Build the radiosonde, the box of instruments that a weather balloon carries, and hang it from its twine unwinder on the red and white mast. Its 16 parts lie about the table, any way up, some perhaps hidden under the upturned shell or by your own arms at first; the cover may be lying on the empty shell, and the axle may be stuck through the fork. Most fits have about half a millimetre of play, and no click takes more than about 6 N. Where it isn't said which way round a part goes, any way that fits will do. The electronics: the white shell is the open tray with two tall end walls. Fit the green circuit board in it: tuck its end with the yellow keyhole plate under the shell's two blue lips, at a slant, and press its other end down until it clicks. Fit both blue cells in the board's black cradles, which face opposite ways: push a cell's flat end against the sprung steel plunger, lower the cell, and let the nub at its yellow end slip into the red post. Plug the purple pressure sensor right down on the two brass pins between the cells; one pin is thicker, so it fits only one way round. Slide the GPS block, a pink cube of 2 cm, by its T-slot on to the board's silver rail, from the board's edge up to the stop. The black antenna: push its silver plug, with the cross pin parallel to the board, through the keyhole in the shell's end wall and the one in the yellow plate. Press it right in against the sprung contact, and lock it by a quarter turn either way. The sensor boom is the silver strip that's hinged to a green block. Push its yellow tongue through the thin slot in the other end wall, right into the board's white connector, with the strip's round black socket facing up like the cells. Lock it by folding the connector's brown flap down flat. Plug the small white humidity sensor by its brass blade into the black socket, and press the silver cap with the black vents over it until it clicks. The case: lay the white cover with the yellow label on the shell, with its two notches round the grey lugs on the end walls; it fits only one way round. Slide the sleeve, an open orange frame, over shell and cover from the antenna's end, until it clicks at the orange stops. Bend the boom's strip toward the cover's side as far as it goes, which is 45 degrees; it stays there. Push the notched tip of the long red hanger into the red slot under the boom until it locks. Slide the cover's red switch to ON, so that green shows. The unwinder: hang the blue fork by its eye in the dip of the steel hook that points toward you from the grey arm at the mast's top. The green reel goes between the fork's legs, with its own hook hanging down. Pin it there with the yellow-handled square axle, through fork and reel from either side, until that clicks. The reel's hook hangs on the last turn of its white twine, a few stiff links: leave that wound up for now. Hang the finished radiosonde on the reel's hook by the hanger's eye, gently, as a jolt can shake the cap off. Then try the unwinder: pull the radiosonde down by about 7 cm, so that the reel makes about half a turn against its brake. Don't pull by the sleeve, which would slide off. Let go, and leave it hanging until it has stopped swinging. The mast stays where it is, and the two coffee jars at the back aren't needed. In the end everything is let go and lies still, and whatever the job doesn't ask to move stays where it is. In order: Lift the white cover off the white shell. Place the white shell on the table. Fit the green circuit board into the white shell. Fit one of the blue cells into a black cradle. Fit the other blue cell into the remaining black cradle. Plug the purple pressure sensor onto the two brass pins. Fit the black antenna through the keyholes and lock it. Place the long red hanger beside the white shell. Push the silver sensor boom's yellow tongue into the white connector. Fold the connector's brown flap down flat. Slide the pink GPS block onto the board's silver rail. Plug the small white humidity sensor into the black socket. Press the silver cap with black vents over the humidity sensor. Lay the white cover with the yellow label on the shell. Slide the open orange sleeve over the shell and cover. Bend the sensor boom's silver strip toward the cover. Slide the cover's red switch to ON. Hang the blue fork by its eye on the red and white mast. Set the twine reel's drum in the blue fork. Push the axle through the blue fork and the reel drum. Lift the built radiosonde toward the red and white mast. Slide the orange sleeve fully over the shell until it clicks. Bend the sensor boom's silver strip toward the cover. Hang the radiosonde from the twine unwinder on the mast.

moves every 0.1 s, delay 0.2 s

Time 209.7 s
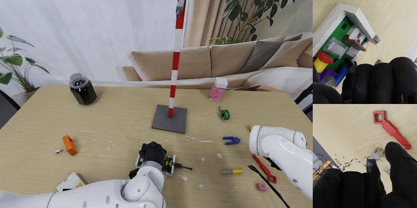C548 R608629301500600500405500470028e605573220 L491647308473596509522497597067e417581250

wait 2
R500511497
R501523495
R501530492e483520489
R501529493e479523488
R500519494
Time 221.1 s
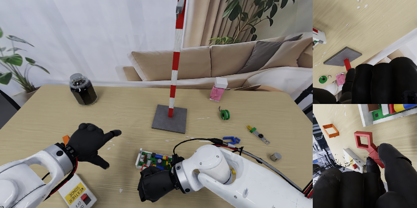C548 R488636286473593524592518535015e591580236 L453613307524597510526483595086e388573199

R468508498494484488491 L485494490499500496500
R467508499494485488491 L486493490499501496500
R467510498493487487491 L486493490500501496500
R470511499494489488491 L487494491500500496500
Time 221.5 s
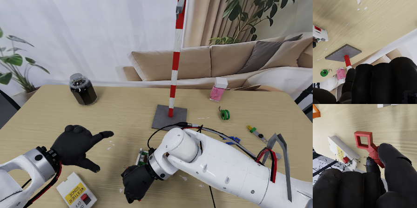C548 R475639285484598511584508554015e576578252 L447610303531595510525482595086e384567194

R480508500496492492491 L491497493
R490512501497495494491 L493497494500500498500
R495516501498497496491 L494497494
R495515499498498497491 L493497495500500498500
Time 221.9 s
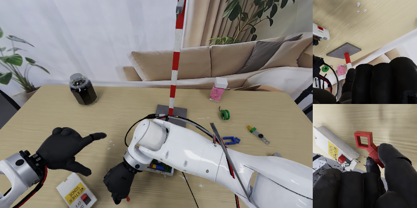C548 R464642284496600502576501565015e557574263 L443608300535593510525481595086e383563189

R496512499499499497491e485494505 L495497496
R496509499499499498491e488494505 L496498497500500498500
R500508501 L497498496
R501507500 L495498495499500498500
